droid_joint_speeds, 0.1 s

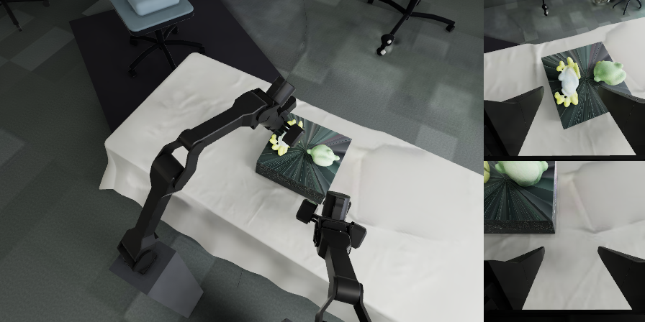R joints 15 92 44 -5 9 12, 374 -178 99, 62 0 -79, 0 -100 0, 86. L joints -19 126 117 -46 -1 0, 536 72 204, 55 -18 -81, -31 -95 0, 85. Camera -52 -110 996, 45 25 -86, 49 -87 0

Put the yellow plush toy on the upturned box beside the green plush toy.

done
